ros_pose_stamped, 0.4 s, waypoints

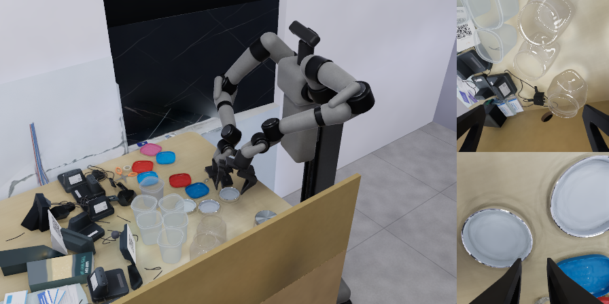R 343 23 66, 0 0 -100, 100 0 0, 23. L 398 294 281, 44 5 -90, -86 31 -40, 90. Camera 846 1494 1302, -29 -77 -56, -94 35 0
right_pose: {position: {x: 0.3432, y: 0.0225, z: 0.0664}, orientation: {x: -0.708, y: -0.706, z: -0.001, w: 0.001}}
right_gripper: {position: 0.0233}
left_pose: {position: {x: 0.3983, y: 0.2939, z: 0.2812}, orientation: {x: -0.576, y: 0.786, z: -0.113, w: 0.194}}
left_gripper: {position: 0.0895}

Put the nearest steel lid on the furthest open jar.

right_pose: {position: {x: 0.3434, y: 0.0211, z: 0.0197}, orientation: {x: -0.707, y: -0.707, z: -0.001, w: -0.001}}
right_gripper: {position: 0.0230}
left_pose: {position: {x: 0.3983, y: 0.2938, z: 0.2812}, orientation: {x: -0.576, y: 0.786, z: -0.113, w: 0.194}}
left_gripper: {position: 0.0894}
